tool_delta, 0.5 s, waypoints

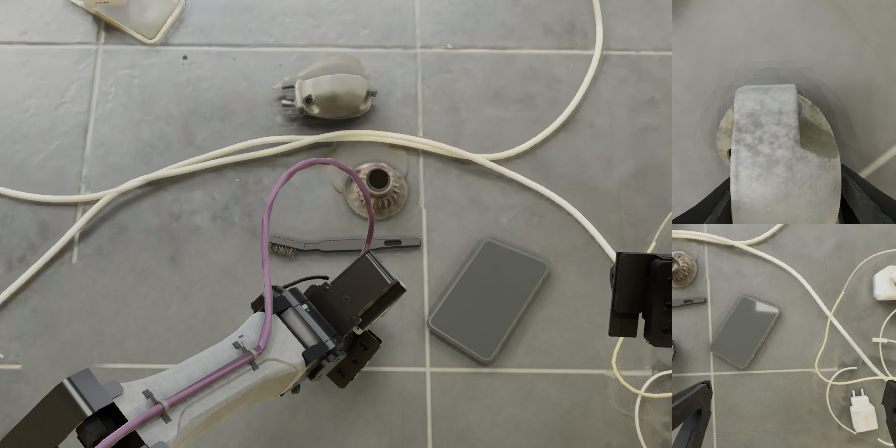R 288 637 157, 3 89 46, 100 -1 -5, 90. L 4 919 158, 15 97 18, 74 1 -68, 43. Camera 949, 0 95 31, 100 0 0

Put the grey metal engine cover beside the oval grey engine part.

R500500500 L504500459499498500457
